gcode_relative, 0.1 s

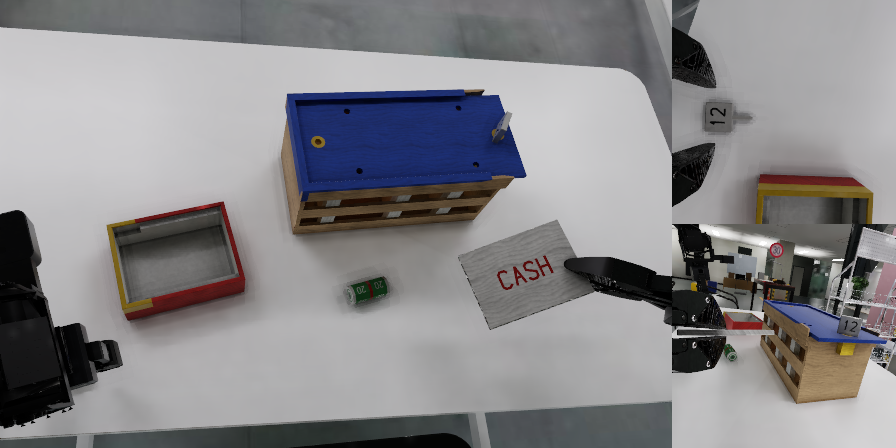R 376 -221 136, 44 86 -26, 7 -32 -94, 6. L 310 375 33, 18 5 -98, 26 -97 0, 55. Camera 151 209 735, 43 -20 -88, -10 -98 17

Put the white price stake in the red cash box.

T1 G91 G1 X0.0 Y0.0 Z0.0 A0.0 B0.0 C0.0 S0.0
T2 G91 G1 X0.7 Y0.4 Z-2.9 A0.0 B0.0 C0.0 S55.9
